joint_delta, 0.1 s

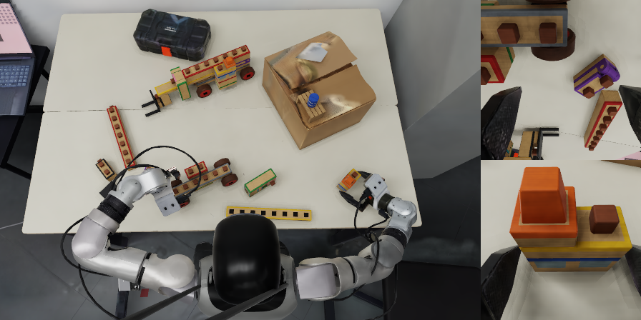R joints -20 -61 24 60 53 -28 72, 272 -329 24, 62 61 -50, 70 -71 0, 81. L joints -85 92 -78 -15 17 -29 -67, 267 227 106, 22 11 -97, -41 91 1, 77. Camera 14 3 1034, 32 0 -95, -2 -100 -1

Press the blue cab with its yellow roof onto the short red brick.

R486512510504489505487501 L500500500500500500500502
